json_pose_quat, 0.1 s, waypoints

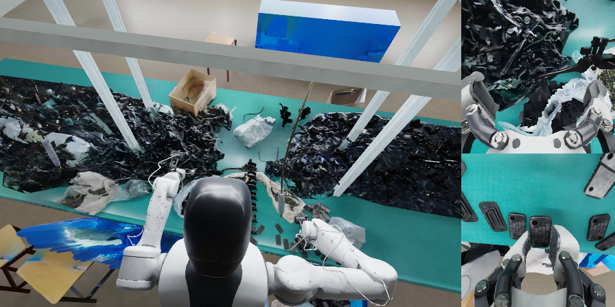R 232 -414 39, 0 0 -100, 0 -100 0, 26. L 554 243 223, 79 -12 -60, -15 -99 0, 120. Camera -102 -49 1362, 56 3 -83, 7 -100 1
{"right": {"position": [0.232, -0.414, 0.039], "rotation": [0.002, -1.000, 0.000, 0.001], "gripper": 0.026}, "left": {"position": [0.554, 0.243, 0.223], "rotation": [0.035, 0.891, -0.067, 0.448], "gripper": 0.120}}

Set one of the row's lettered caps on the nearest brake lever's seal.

{"right": {"position": [0.219, -0.349, 0.063], "rotation": [0.003, -0.990, -0.144, 0.001], "gripper": 0.016}}
